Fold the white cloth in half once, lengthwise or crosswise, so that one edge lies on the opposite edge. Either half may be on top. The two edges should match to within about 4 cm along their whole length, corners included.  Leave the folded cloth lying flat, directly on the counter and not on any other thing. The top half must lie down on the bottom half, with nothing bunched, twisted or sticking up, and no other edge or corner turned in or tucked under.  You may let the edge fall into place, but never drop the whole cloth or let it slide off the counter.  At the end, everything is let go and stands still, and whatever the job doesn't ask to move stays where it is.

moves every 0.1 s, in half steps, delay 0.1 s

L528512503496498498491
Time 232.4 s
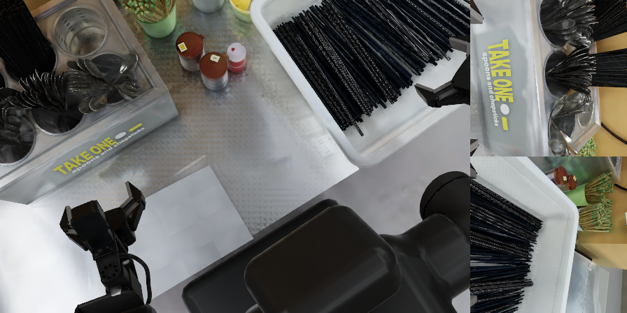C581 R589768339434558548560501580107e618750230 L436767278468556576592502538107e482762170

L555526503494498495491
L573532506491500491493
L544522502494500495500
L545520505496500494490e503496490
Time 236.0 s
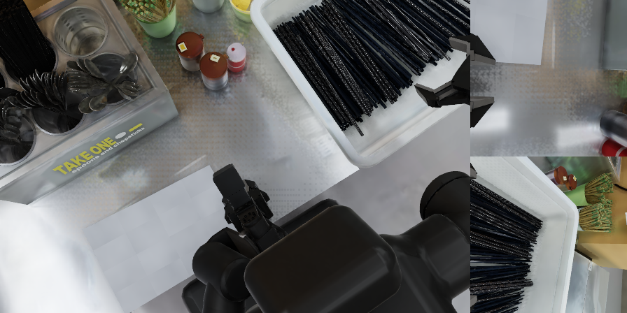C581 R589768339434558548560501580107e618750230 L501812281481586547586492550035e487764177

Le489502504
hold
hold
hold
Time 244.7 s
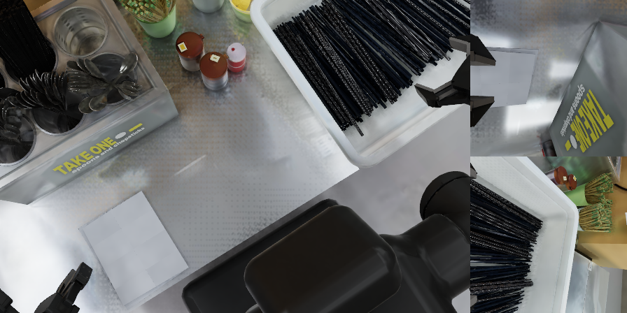C581 R589768339434558548560501580107e618750230 L422799239527564572566433535034e448725141

hold
hold
hold
hold
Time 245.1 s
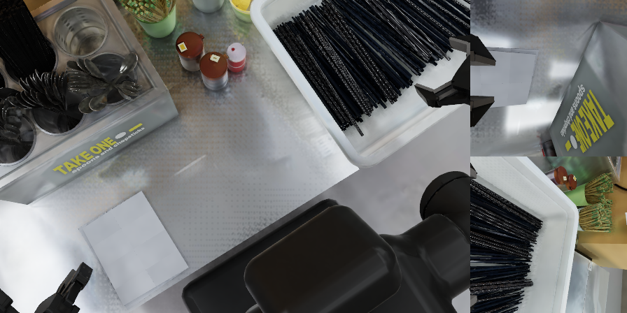C581 R589768339434558548560501580107e618750230 L422799239527564572566433535034e448725141

hold
hold
hold
hold
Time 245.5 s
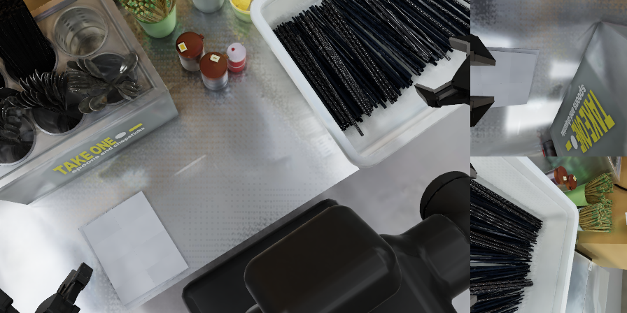C581 R589768339434558548560501580107e618750230 L423799239527564572565433535034e448725141

hold
hold
hold
hold
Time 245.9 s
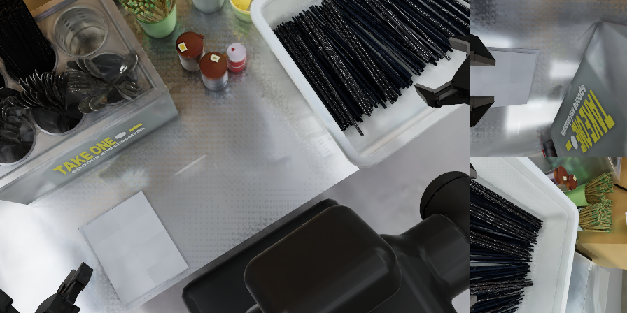C581 R589768339434558548560501580107e618750230 L423799239527564572565433535034e448725141

done
